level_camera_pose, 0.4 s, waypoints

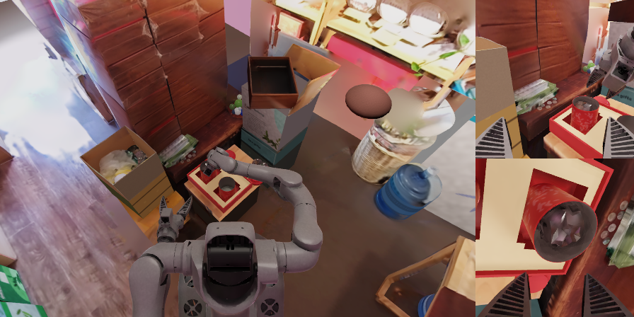R -109 1221 833, -10 83 55, -83 -37 41, 67. L -267 1107 535, 1 34 94, 100 -1 0, 119. Camera 1383, 1 82 57, 100 -1 0
R473805458490583555417463541067 L433777384501534594600499500119

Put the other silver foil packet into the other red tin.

R495810463486590542476456586086
